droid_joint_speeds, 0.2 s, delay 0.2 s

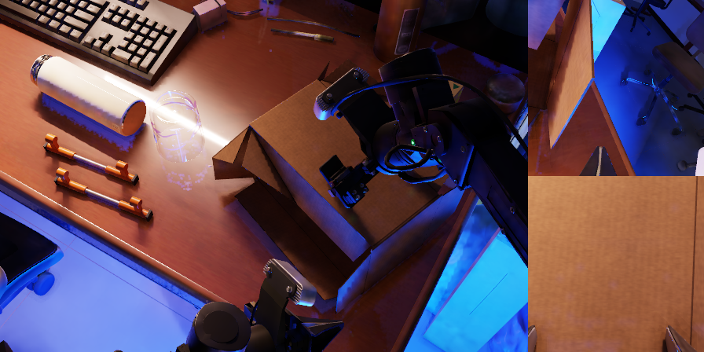R joints 22 113 106 -51 -10 -20, 455 -87 157, 39 38 -84, 70 -71 1, 80. L joints -49 99 34 47 15 -24, 255 -62 78, 39 -86 -33, -71 -51 48, 0. Camera -5 6 874, 52 3 -86, 2 -100 -2

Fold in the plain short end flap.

[0.00, 0.01, 0.01, -0.01, 0.00, 0.00, 0.09, 0.34, 0.01, 0.00, 0.00, 0.30, 0.09, 1.00]
